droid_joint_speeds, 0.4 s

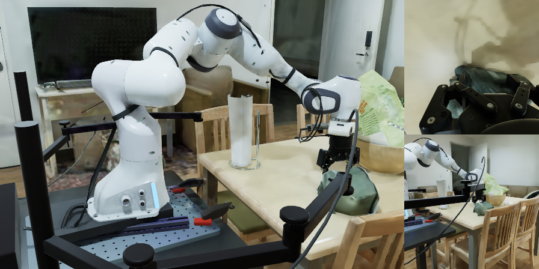R joints -142 -66 127 -92 61 124 63, 665 -68 42, 0 -1 -100, 98 -19 0, 88. Camera -256 -889 571, 42 85 -31, 90 -44 0

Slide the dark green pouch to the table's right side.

[0.00, 0.01, 0.01, 0.00, -0.01, 0.00, 0.00, 0.00]
